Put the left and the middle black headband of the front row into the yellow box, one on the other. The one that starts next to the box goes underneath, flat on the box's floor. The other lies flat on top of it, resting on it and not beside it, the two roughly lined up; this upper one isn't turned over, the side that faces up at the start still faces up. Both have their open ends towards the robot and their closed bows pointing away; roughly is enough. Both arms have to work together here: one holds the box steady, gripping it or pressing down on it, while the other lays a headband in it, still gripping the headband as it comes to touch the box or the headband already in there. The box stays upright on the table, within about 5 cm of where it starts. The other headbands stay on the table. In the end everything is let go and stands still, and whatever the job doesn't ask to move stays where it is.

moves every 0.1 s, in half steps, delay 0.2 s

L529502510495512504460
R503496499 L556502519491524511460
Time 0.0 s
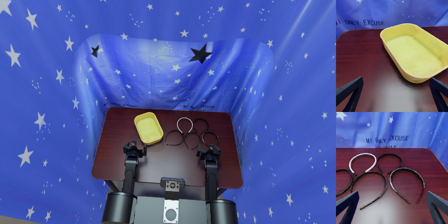C556 R570793384507534594600499493099e574806266 L456798390506540592600503492099e436806275

R503496499 L590496531488540516460
L602492540486548520463
L603496538485550522479
L601502533484548521493
L596508525482548520500
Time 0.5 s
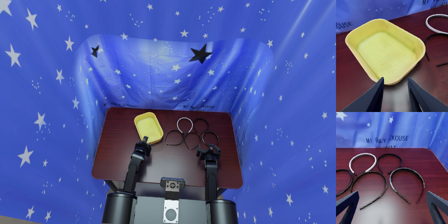C556 R570793384507534594600499493099e574806266 L476799393527552581592511462031e434804288

L591510522482550520500
L582512522483548522500
L576514521482546524500
L573516517481548521500
L572518516481548521500
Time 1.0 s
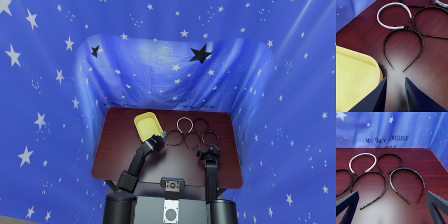C556 R570793384507534594600499493099e574806266 L501801396548571552562515423027e434797313

L563524515480546523500
L566526510479548520500
L550530510483540518500e528428588
L532534512483534518500e525430577
L509542508486528517500
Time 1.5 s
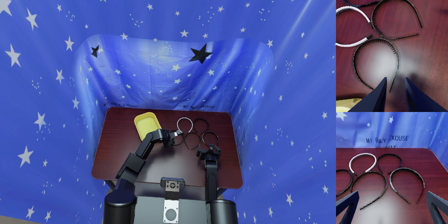C556 R570793384507534594600499493099e574806266 L519806396550585517520508402027e440784336

L501542510488522514500
L502526501492512507500
L501508505
L501496505e497488510
L501492505e497488510
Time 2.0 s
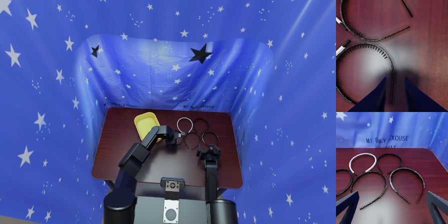C556 R570793384507534594600499493099e574806266 L521814396542591499499500400027e445774347

L496492507
L499490509
L498494508
L499496506
L498498503
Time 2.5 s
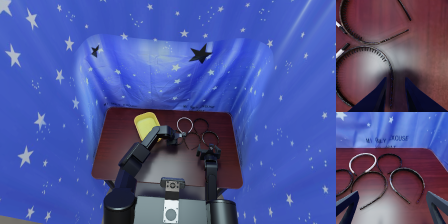C556 R570793384507534594600499493099e574806266 L522814396543590499499499400027e445773348

hold
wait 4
L490528494
L483556490
L479566488
L488562481494498506500
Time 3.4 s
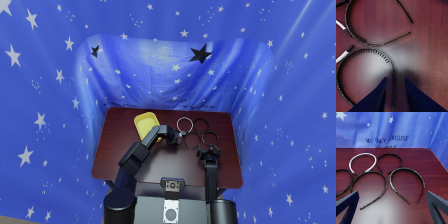C556 R570793384507534594600499493099e574806266 L522814398545589501499502400027e444773348

L498550480495500504500
L502540480
L501536482
L502536480
L502534480
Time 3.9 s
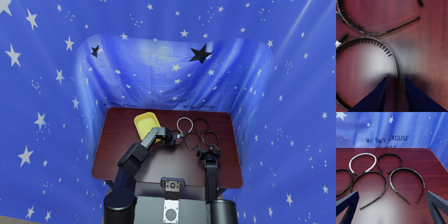C556 R570793384507534594600499493099e574806266 L520821399544590502500502400027e443773348

L503534479
L502530480496502502473
L503526479496502502473
L502524480496500502486
L502524480
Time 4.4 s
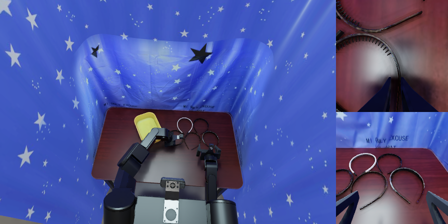C556 R570793384507534594600499493099e574806266 L519824399544590502500502400009e444773348

L502524480
L505524480
L501524482
L501524482
L499524481
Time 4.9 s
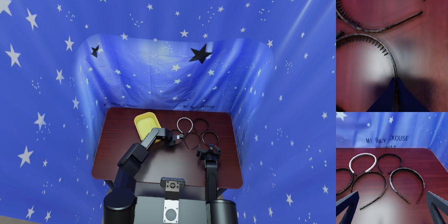C556 R570793384507534594600499493099e574806266 L519824399543590502500502400003e444773347

L499524481
L501524482
L501524482
L499496481
L499468481
L504442489
L505420503
L499410513505502496497
L492410521506490497497
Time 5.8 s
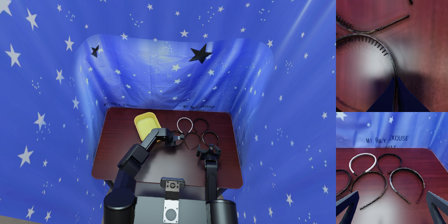C556 R570793384507534594600499493099e574806266 L519819394541591497499497400003e443774347

L491404532509478496497e467466518
L491408527508472493497e459468515
L478424526511472502497
L486438520505470499497
L488444521506468497497e474482506
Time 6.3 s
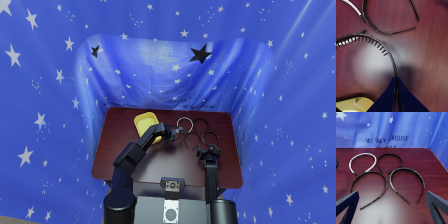C556 R570793384507534594600499493099e574806267 L516804398540592505518497402003e437771348

R486502508492494498460 L478456526506468497497e465476508
R473504515485490498460 L461468528506470501497
R458498529481484496460 L463466536505466499497
R450502536475480495464 L470470536508468498497e478480506
R449512537473480494479 L469484533505466499497e475478507
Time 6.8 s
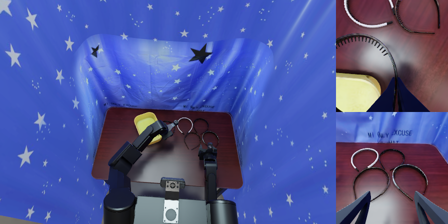C556 R567794384503542591600498497056e575806270 L509797404536592518549498413003e431769347

R451518537473480494494 L458494533502468504497
R451526532471480495500 L467488537504468500497
R453526533471480495500 L470492536505466499497
R453530533471480495500 L472500532504466498497e493490505
R453532533471480495500 L471508530502466497497e494488506
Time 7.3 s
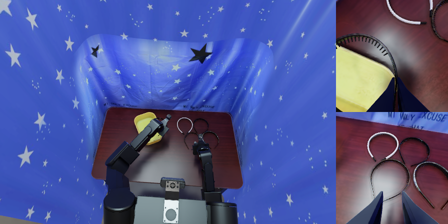C556 R554798392490564577599496516027e576804287 L499797413527592530574500433003e428768347

R455540530471480495500 L470514524499468502497
R460538525474484497500 L467508529502470501497
R467532518480488498500 L480504523503480499497
R475526511487490499500 L484502521503488499497e497484510
R481522505488492500500 L486504520501492498497e494482510
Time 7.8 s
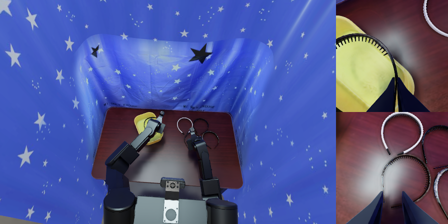C556 R545806398483580558595497532027e577800301 L492801419517591538591501458003e428768347

R487520506488494500500e513488521 L487504515499496502497
R487514506491494499500e518486522 L479492525502494501497
R496512507493494496500 L483486525
R507514504493496496500 L487486523504496498497
R504514505493496496500 L486486520504494498497
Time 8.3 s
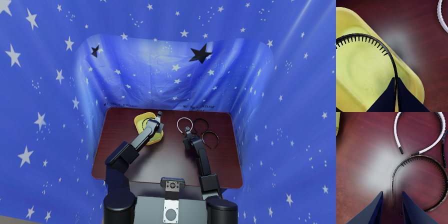C556 R540810399479585549592500539027e577798306 L489805421515591538593500463003e428767347

R501512505494496499500 L486488520e490476513
R503508506 L487488518e489474515
R505506503e519490511 L486482517
R506504501e518490508 L495480513
R510500503 L504482509
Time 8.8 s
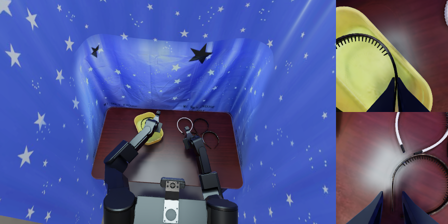C556 R539813399478587545591502541027e578797308 L487806424514591539594500465003e427765348

R506498506 L504482509
R506498506 L504482509
R503500502 L502484508
R504500500 L501490505
R504500500
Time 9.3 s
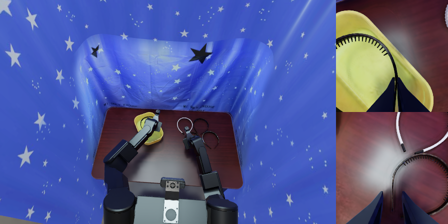C556 R540813399479587544591501541027e580796308 L486804425515591539594500466003e426764349

hold
hold
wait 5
L489526498496498500497
L479552497489498498497
L478568494491496499497
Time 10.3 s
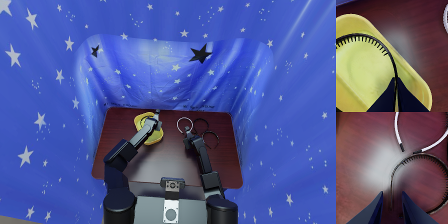C556 R540813399479587544591501541027e580796308 L486804425515591540594499466003e426764349

L483568493495496501497
L496570484495498501497
L496564484495498501497
L503546483
L509538484
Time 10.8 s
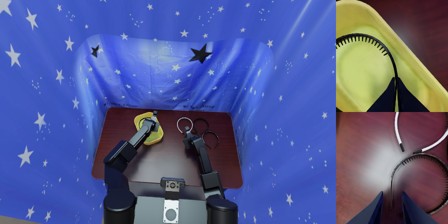C556 R540813399479587544591501541027e580796308 L482813427515591539595498468003e426765348

L511538485
L508542482
L507544481495502501497
L507542481
L508540482
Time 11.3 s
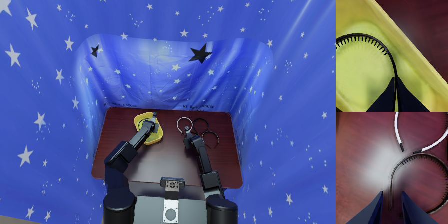C556 R540813399479587544591501541027e580796308 L482817428515591539595498468003e427767348

L508538482
L509534480
L508528482
L508524482
L508524482
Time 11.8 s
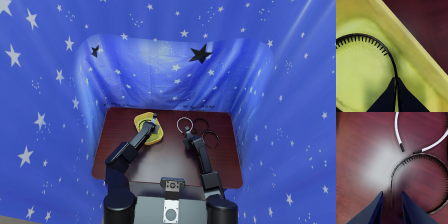C556 R540813399479587544591501541027e580796308 L482820427514591538595499468003e428767347

L508524482
L510522483
L508518486
L504508493
L500506496
L500506496
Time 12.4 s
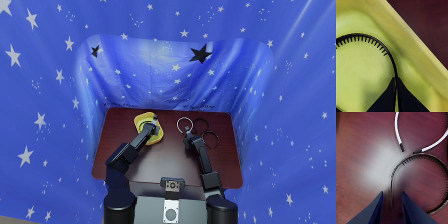C556 R540813399479587544591501541027e580796308 L483823426515592537595498467003e428769347

L500506496
L500504496
L500504496
L499504497
L499504497
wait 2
L498498499498500499507
L499494497
L498492499500498500514
L498490503500498500509
L497478505501500498505
L498464508
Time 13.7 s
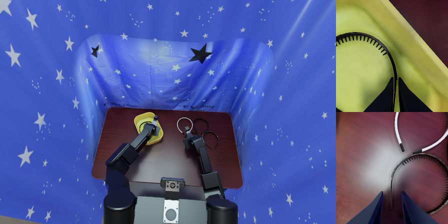C556 R540813399479587544591501541027e580796308 L483823424514592536594498467010e428769346

L495438513504500500522
L499412518505500499522
L492392526508500498513
L490378533513498498500
L489374540514498496500
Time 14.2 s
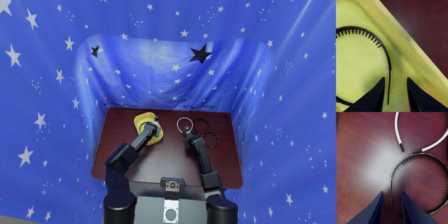C556 R540813399479587544591501541027e580796308 L484819420514594531594497466033e427768347

L490382538512500495500
L477388540511500497500
L470390545511498497500
L475414539509498496500
L487440530509498496500e487462515
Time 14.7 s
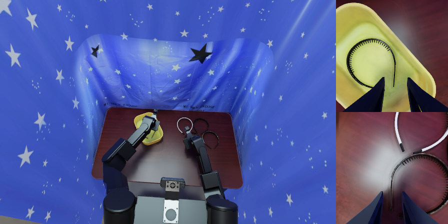C556 R540813399479587544591501541027e580796308 L482801424513594532594498466033e424762350

L494464518506498497500e490472510
L489464519506498501500
L493460519507500500500
L494458522508500498500
L493468517505498499500
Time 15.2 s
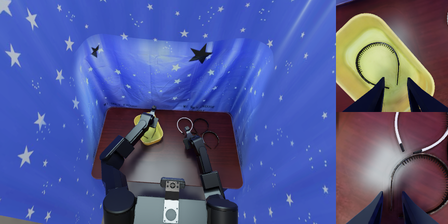C556 R540813399479587544591501541027e580796308 L480796426514593533594497467033e422758351

L494486506
L502496501
L502496501
hold
hold
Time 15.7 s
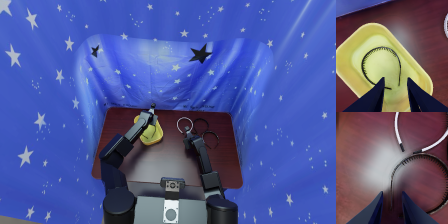C556 R540813399479587544591501541027e580796308 L479792428514592536594498467033e422756352

L496496507503500499500e498500499
L486492524507502500500e498502499
L468490544512502503500e501502498
L444488565517496503500e501504498
L433494572515498502500e504506498
L424500572513500501500e505508499
L421514565510500499500e507508500
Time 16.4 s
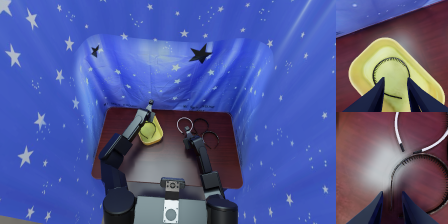C556 R540813399479587544591501541027e580796308 L473789437515588545593503463033e421756351

L431528552506504497500e510510499
L438544536502506497500e513512498
L447554520497508494500e513514498
L462562506494510490500e513512498
L477564496492510486500e512512500
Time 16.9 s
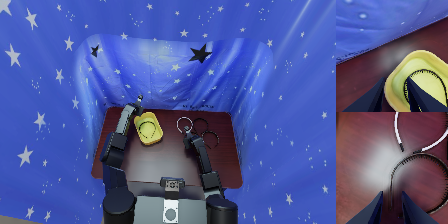C556 R540813399479587544591501541027e580796308 L456791450520582553589508456033e421758351

L488560489490510490500e512510500
L498548487492506491500e512508500
L505530491495504493500e509506501
L507518495e508504502
L509514496
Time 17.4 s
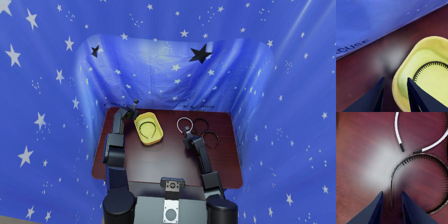C556 R540813399479587544591501541027e580796308 L450802450531582549585499447033e422760350

L511512497
L511510497
L511510497
L511512497
L508510498
L501506498
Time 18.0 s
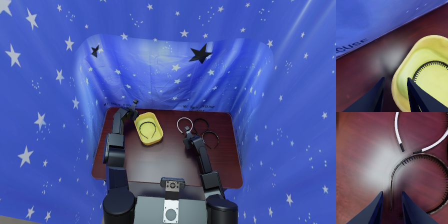C556 R540813399479587544591501541027e580796308 L451803449532582548585498447033e423760350

L498504499
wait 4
R498524496498502499500 L503516495
R498546492 L506530490499500502500
R497554489 L506540490
R497556485495500497500 L507552488
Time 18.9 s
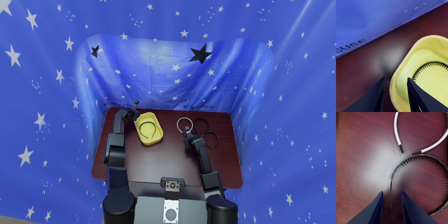C556 R540814400479586546591501541027e580796308 L451803450532581548585498447033e423760350

R497540489 L504550486493502500500
R496530491 L502542485495502501500
R498526492e509498496 L501524491496500502495
R499526490e511498497 L502516492497500501495
R503526490 L504514493497502501495
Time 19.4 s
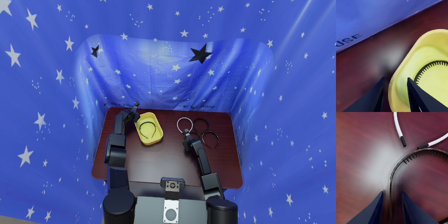C556 R540822400480587546592500540027e580797306 L451809449533581548585498447032e424760351

R503522495 L505516491497502501495
R500518493496500500472 L504514493497500501495
R499514490496500500472 L506512494499502502495
R502514492497500498486 L506512494499502502495
R501514491 L504512493499502502495
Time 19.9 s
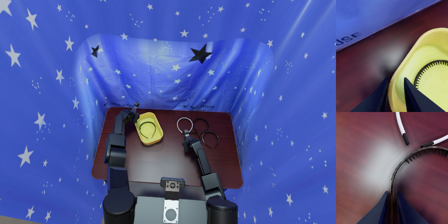C556 R540824400480587546591500540008e581796306 L451810449532581548585497447023e424760351

R500514493 L504512493497502501495
R501514491 L504512493497502501495
R499484495500500500498 L503512495497500501495
R497454498 L503508495499500502495
R495454504 L500506496500500500495
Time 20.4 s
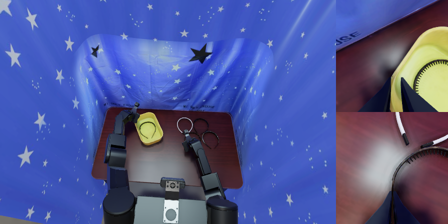C556 R540824399480587545592500540002e581796307 L452810449532582548585498447013e424760351

R487436518518500508498e509492508 L500508496500500500495
R483424522524500511498e510494506 L498506496497500501495
R486420520526498508498 L498504496
R490434517522498506498
R494456510514500504498
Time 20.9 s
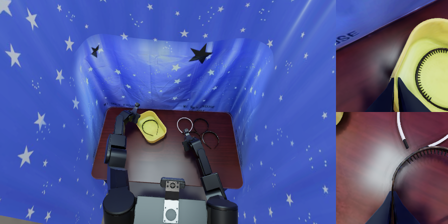C556 R539817399478585548592501540002e582796307 L452811449532582548585498447005e424761350

R498472508508500502498 L498502499500500500507
R499478506 L505502496
R500480507 L508502493
R500480507 L517504487
R500480507 L522502485
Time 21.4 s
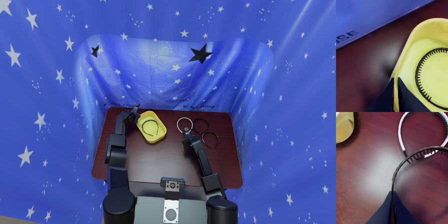C556 R537812400476582552592501540002e582796307 L452811448531582547585498447005e424761350

R499482506e513492510 L527502485
R499486506e513490510 L521504491
R504490505 L521504491
L521504491
L526504487
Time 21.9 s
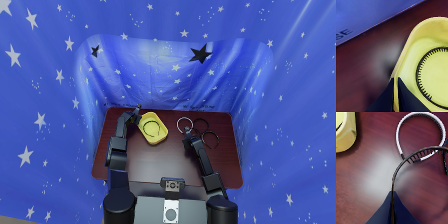C556 R538810401476581554592500540002e584795307 L454811446530583547585500447005e425765348

R497502498 L521504491
R497502498 L518504492
R497502498 L516504493
Re510494503 L515504495
Re510494503 L514504496
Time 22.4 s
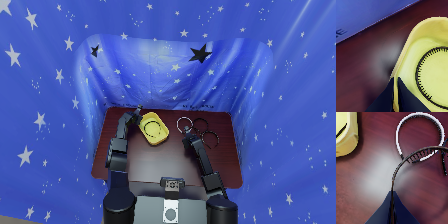C556 R538809401476580555592500540002e584795308 L457811445530583547584500446005e425767346

R504500500 L511504497
R504496505 L511504497
R502496504 L511504497
R501496503 L511504497
L508504498
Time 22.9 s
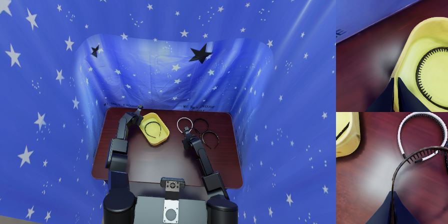C556 R537810400476580554591501540002e585794308 L457811444531583547584500446005e425768346

L504504498
L502504497
L501504498
L501504498
L501504498
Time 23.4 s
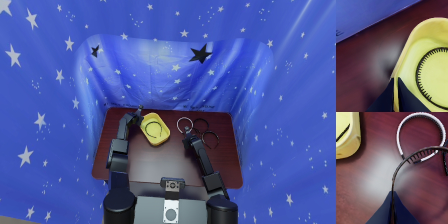C556 R538810401476580554592500540002e585794308 L458811444532582547584498446005e426768346

L501504498
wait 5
R489500503499498502498e499498506
R457494510500490504498e492490526
R413488519498480508498e482478552
R372484526496472511498e469466577
R339480523494466510498e454452596
R321480514493462508498e444438606
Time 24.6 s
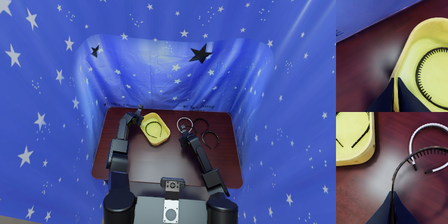C556 R527807403467579552587504549002e584790315 L458811444532582548585498447005e426768346

R324480509492462502498e439424610
R345486505490466497498e436410606
R365490505493470492498e433398600
R393496510496476484498e431392587
R421500517496482479498e431390576
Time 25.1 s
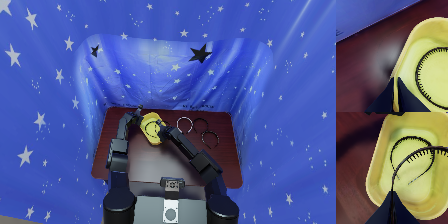C556 R487799405448579534567512573002e573772340 L458811444532582548585498447005e426768346

R444498525499490478498e434394559
R468496532503496479498e442404545
R481496533504498481498e450418531
R490496529504500486498e458440520
R493498519502502492498e471466511
